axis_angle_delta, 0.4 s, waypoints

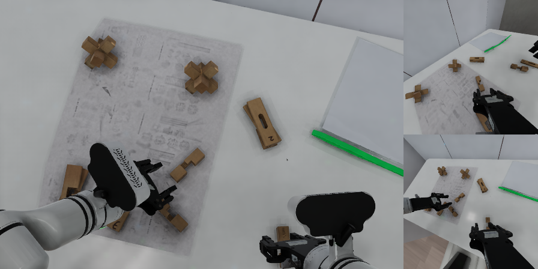R 265 -116 125, 23 30 -92, 37 -91 -20, 39. L 322 98 69, 52 -35 -78, -67 -73 -12, 40. Camera 157 -17 949, 28 7 -96, 26 -97 0

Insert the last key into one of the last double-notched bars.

right position: -2.6 -3.0 -6.4; rotation: -0.98 0.00 -0.22 12.5; gripper: 4.0
left position: 0.7 -0.4 -0.9; rotation: -0.63 -0.16 0.76 14.5; gripper: 4.0
